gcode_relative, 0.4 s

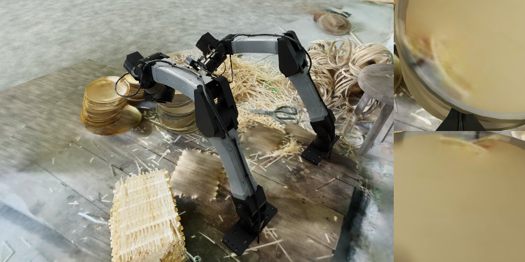R 490 7 175, 12 86 -49, 99 -13 1, 96. L 481 136 193, 29 -54 -79, -86 -50 3, 0. Camera -166 633 792, 51 -52 -69, -71 -70 0

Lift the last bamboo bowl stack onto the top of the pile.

T1 G91 G1 X0.5 Y-2.6 Z-21.1 A-0.9 B0.6 C-0.6 S94.1
T2 G91 G1 X-2.1 Y1.2 Z-14.0 A0.2 B-0.1 C0.2 S0.0
